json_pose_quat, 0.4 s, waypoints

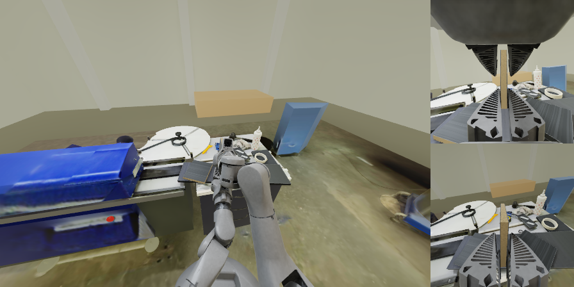R 589 -2 232, 84 5 -55, 0 -100 -9, 39. L 568 2 175, 100 2 -2, 2 -100 -10, 20. Base. Camera 55 23 682, 82 2 -57, 3 -100 1
{"right": {"position": [0.589, -0.002, 0.232], "rotation": [0.041, -0.879, 0.021, -0.475], "gripper": 0.039}, "left": {"position": [0.568, 0.002, 0.175], "rotation": [0.042, -0.714, 0.027, -0.698], "gripper": 0.020}, "base": [0.000, 0.000, 0.000]}

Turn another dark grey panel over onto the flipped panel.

{"right": {"position": [0.560, -0.008, 0.250], "rotation": [0.032, -0.878, 0.020, -0.477], "gripper": 0.050}, "left": {"position": [0.569, 0.003, 0.177], "rotation": [0.043, -0.713, 0.026, -0.699], "gripper": 0.000}}
